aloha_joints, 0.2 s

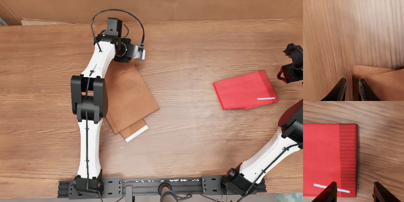R joints -36 129 117 -71 -12 -48, 405 -502 115, 24 7 -97, 24 -97 -1, 36. L joints -9 147 124 -44 15 91, 577 124 26, 35 -31 -88, -90 15 -41, 16. Camera 35 36 906, 33 0 -94, -2 -100 0
[-0.150, 2.558, 2.173, -0.762, 0.258, 1.588, 0.17, -0.630, 2.246, 2.045, -1.246, -0.216, -0.843, 0.40]

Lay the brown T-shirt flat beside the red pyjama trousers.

[-0.149, 2.583, 2.251, -0.814, 0.266, 1.585, 0.34, -0.630, 2.246, 2.045, -1.246, -0.216, -0.843, 0.40]
